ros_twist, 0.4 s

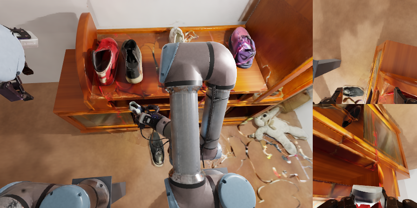R 376 49 655, 62 62 -48, -71 70 0, 44. L 340 351 991, -1 4 -100, 98 21 0, 87. Camera 66 -3 1420, 41 -5 -91, -7 -100 2

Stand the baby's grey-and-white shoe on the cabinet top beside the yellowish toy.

right_twist: {linear: {x: 0.018, y: -0.028, z: 0.048}, angular: {x: 0.08, y: -0.10, z: -0.17}}
right_gripper: {position: 0.005}
left_twist: {linear: {x: 0.000, y: 0.000, z: 0.000}, angular: {x: 0.00, y: 0.00, z: 0.00}}
left_gripper: {position: 0.088}
